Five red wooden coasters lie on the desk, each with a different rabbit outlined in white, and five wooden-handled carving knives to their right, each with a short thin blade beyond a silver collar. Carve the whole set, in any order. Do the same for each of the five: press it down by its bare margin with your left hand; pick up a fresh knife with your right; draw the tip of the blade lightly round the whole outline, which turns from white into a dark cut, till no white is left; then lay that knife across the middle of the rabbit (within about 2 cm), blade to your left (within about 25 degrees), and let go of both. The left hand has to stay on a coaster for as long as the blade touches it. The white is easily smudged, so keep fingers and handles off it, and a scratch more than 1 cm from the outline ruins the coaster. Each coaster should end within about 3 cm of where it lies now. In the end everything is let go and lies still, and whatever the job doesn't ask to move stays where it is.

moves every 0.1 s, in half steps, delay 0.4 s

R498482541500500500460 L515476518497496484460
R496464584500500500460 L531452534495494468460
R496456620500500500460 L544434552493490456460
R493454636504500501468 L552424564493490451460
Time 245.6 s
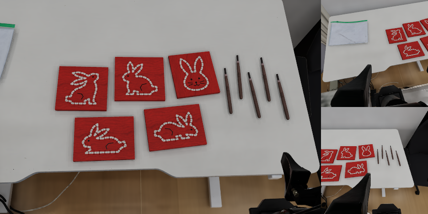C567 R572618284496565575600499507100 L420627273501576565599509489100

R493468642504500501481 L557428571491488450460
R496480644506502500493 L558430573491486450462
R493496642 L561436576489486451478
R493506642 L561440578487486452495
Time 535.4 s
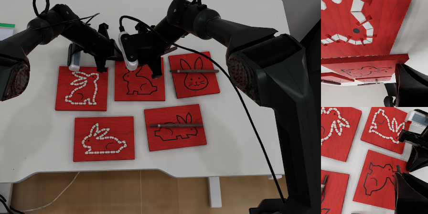C567 R499686357456590495466488593007 L493705371569572502501496600000

R464516496467520533493 L499508496
R467532497464520532493 L499508496
R481546500471516525493 L499508496
R492552503478512516493 L499510496
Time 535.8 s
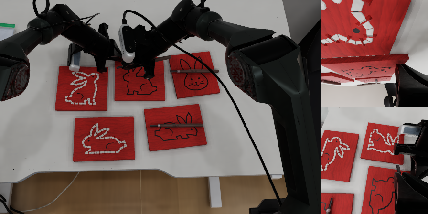C567 R493686356441580488479499598007 L493705371569572502501496600000

R501544502487506511493 L499510496
R503536501492504507493 L499508496
R500522500493500505493 L499508496
R499514498495500504493 L499510496
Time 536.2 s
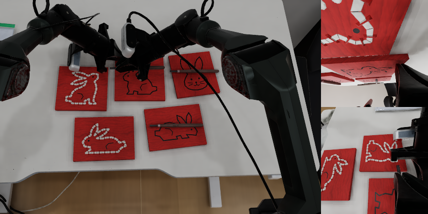C567 R490691357429569485491512599007 L493705371569572502501496600000

R496516495495498504493 L499508496
R497522492495498504493 L499508496
R497526491495498504493 L499508496
R497522491495498504493 L499508496
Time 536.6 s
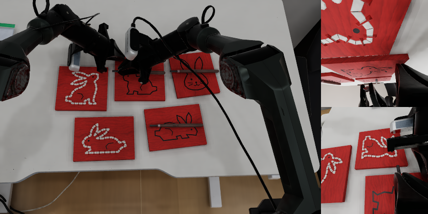C567 R491697359427567486494515599007 L493705371569572502501496600000

R495518493495498504493 L499510496
R495516493 L499508496
R495516493 L499508496
R497516491 L498510494
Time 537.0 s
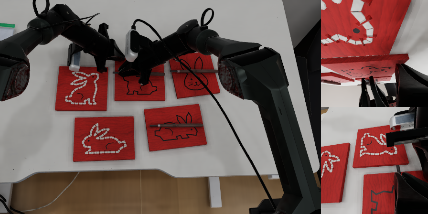C567 R491700359427567485494515599007 L493705371569572502501496600000

R495514493 L499508496
R495510493 L499508496
R496506495 L499510496
R496502495 L499510496
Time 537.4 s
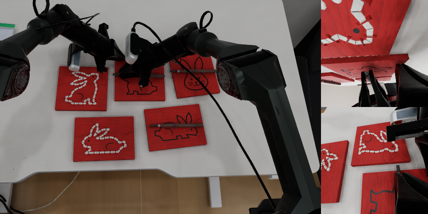C567 R491703359427567485494516599007 L493705371569572502501496600000

R495502493 L499508496
R495502493 L499508496
R495502493 L499508496
R495500493 L499510496
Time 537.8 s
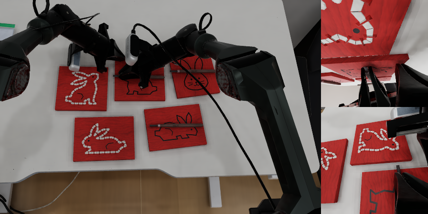C567 R491704359427567485494516599007 L493705371569572502501496600000

R498500494 L499510496
R498500494 L499508496
L499508496
L499508496
L499508496
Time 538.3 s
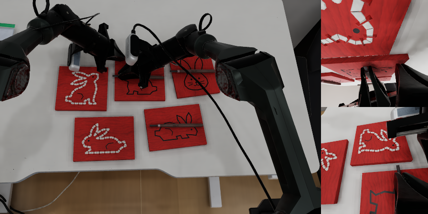C567 R491704358427566484494516598007 L493705371569572502501496600000

L499508496
R499502498500500500517 L499508496
R501502497500500500517 L499510496
R499502498500500500513 L499510496
L499508496
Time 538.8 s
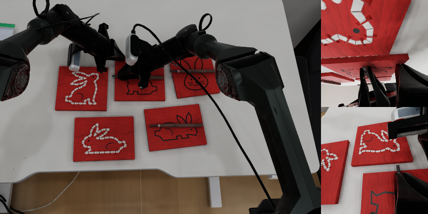C567 R490704358426566484493517598007 L493705371569572502501496600000

L499508496
L498510494
L499508496
R502498499 L499502496
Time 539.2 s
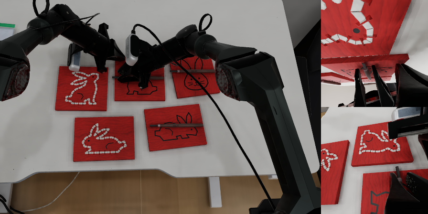C567 R490704358426565484493517598023 L493705371569572502501496600000

R500494500 L499494496
R501474502502500499512 L498474494
R499454504502500499512 L498454494
R497410510507500502506 L497416491501504497500
R495376515510498505500 L497380491504510494500
R522384520506504494500 L482376472506516494500
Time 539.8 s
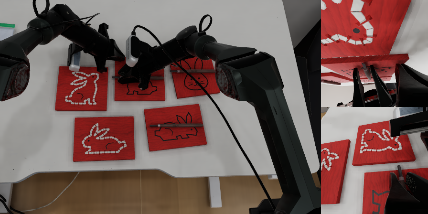C567 R491704357426565483493518598026 L493705371569572502501496600000

R550404521500512481500 L464388453507522495500
R579450521493520468500 L448422425502526495500
R595482524490526461500 L441446411501524496500
R601500528492530458500 L443454399500524494500
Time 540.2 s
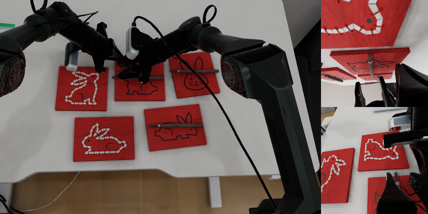C567 R490692358426565485493515599034 L492699368568574502502496600000

R604506529492532458500 L446456396500522494500
R604504529495532462500 L453456398502520493500
R606502530497534461500 L456456399504518492500
R609502532499534462500 L459474402500514494500
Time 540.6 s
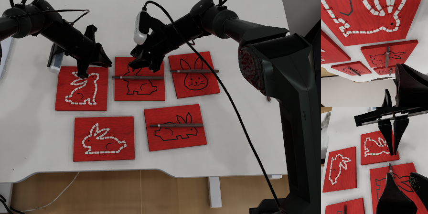C567 R501684360435575487504520598034 L483692355567574493514496599000

R609502532499536462500 L460490406494508496500
R611502533502538463500 L470506428489502500500
R611502533504538464500 L479512446487498500500
R612502535507538466500 L487506470492496501500
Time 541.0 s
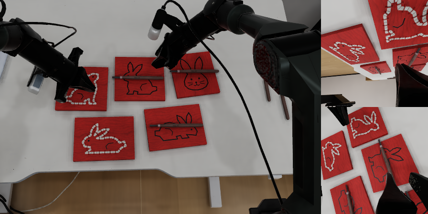C567 R516685363451587492524523594034 L473691336566574483525499597000

R614500536510540467500 L492504477493496498500
R615496538512540468500 L495496487495496498500
R616492540517540469500 L500488494496496495500
R616488542519540470500 L502482499498496494500
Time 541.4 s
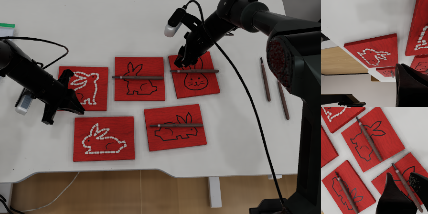C567 R532687365468595497545519587034 L468695323563574477528506596000

R615486544522540471500 L503480503498498494500
R616484546527540474500 L506478504500498494500
R614482547529538475500 L506478504500498494500
R609478551533538480500 L504478505500498494500
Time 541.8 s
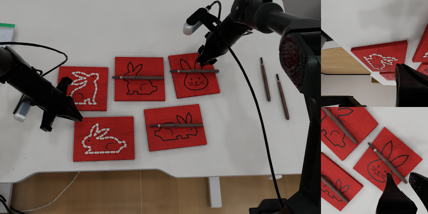C567 R548689368485599504564507576034 L467697320562574476527509596000

R605476552536536483500 L506478504
R597474553542534492500 L505480502
R588474552544532499500 L505484502
R576476547545530507500 L503492501
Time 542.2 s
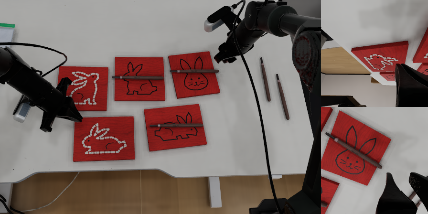C567 R566690373502599515579490561034 L466697319562574476526509596000

R568476542545528514500
R558474537547524519500
R552472533548522521500
R537470527543518525500
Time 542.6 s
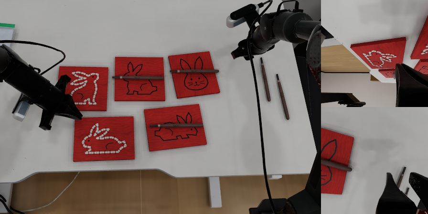C567 R581690378511595530588477541034 L467695320564573476526509596000

R523470522540516530500
R512484504530512532500
R508498487520508533500
R510518475509508526500
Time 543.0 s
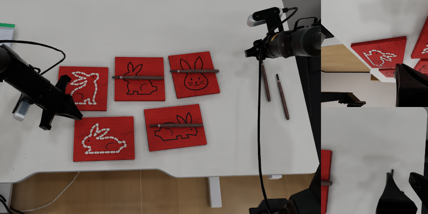C567 R591690380509588547595479522034 L467695320564573476526509596000

R511534471502506518500
R506536475500504511500
R504530482499502509500
R502516493502500506500
